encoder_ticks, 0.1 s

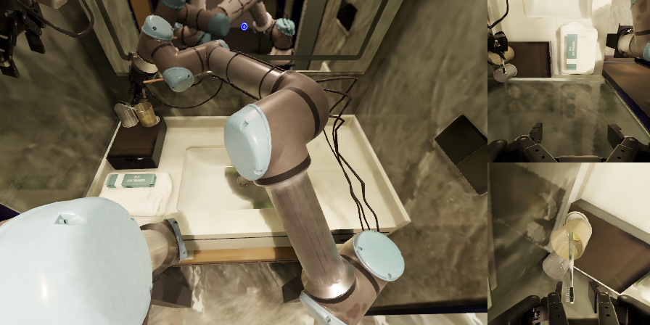R joints 127 -46 54 -127 -67 -76, 576 378 257, 12 57 -81, -85 -35 -38, 38. L joints -69 -69 -83 -110 110 -67, 319 418 523, 0 37 -93, -100 0 0, 88. Camera -113 4 751, 60 -5 -80, -5 -100 2
3489,1524,2664,606,1282,1184,38,1267,1264,1109,794,3301,1281,88

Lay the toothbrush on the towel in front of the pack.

3487,1530,2656,610,1283,1178,38,1267,1264,1109,794,3301,1281,88
